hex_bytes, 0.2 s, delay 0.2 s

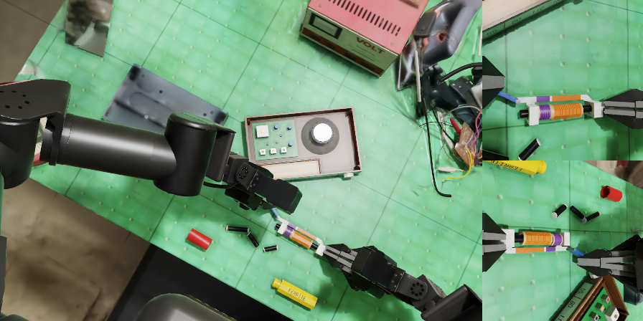R 184 1028 -20, -62 70 34, 48 0 88, 5. L 59 1038 87, 44 87 -23, -48 1 -88, 0. Camera 1059, 0 99 16, 100 0 0

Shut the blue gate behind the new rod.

8057F5804800800800FFF7F38857ED800800800FFF
